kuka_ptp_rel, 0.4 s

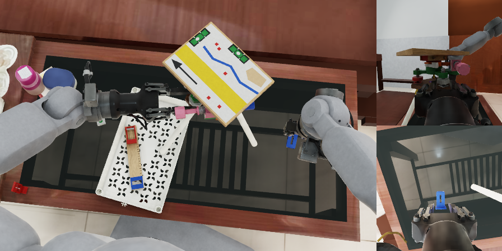R joints -1 63 -67 64 -65 41 -36, 535 -142 49, 15 3 -99, -20 98 0, 41. L joints 62 -40 3 -83 -47 -30 43, 432 135 262, 49 -87 -2, -87 -49 0, 34. Camera 120 -5 1193, 26 12 -96, 43 -90 0

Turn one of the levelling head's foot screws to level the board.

R: GRIP(41.6)
L: PTP_REL {A1 10.35, A2 -1.55, A3 -4.00, A4 -9.05, A5 7.97, A6 0.18, A7 -19.29}
L: GRIP(0.0)
